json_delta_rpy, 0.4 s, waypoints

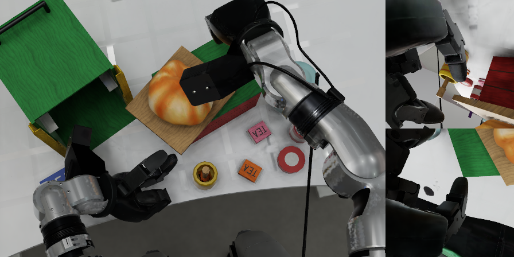R 421 -86 156, -14 -6 -99, 89 43 -15, 63, tips -12 50 131, -10 123 130, -47 46 60. L 284 57 101, 31 -92 24, -3 25 97, 45, tips 0 -58 129, -1 -112 136, -43 -44 60. Camera 124 45 951, 23 -5 -97, -20 -98 0

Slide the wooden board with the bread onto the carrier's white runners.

{"right": {"position": {"x": -14.0, "y": -9.6, "z": 24.7}, "rotation": {"roll": 5.2, "pitch": -3.0, "yaw": -4.5}, "grip": 0.62, "thumb": {"thumb_x": 0.0, "thumb_y": -0.3, "thumb_z": 0.0}, "index": {"index_x": -0.1, "index_y": 0.4, "index_z": 0.0}}, "left": {"position": {"x": 12.9, "y": -1.7, "z": 2.7}, "rotation": {"roll": -0.1, "pitch": -0.5, "yaw": 0.4}, "grip": 0.44, "thumb": {"thumb_x": -0.1, "thumb_y": 0.4, "thumb_z": 0.0}, "index": {"index_x": -0.1, "index_y": -0.4, "index_z": 0.0}}}
